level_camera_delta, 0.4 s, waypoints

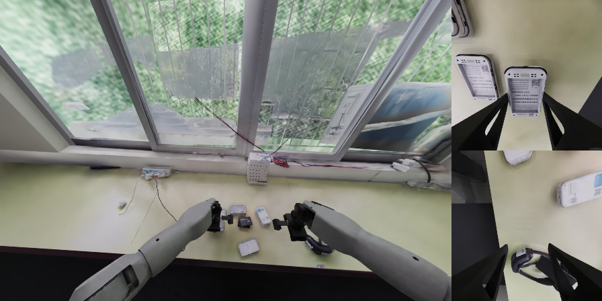R 321 775 292, 0 100 0, 0 0 100, 71. L -67 862 360, 0 100 1, -3 1 -100, 59. Base. Camera 905, 0 64 77, 100 0 0

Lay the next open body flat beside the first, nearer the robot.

R500500500501500500501 L507517496499501500490 B500500499
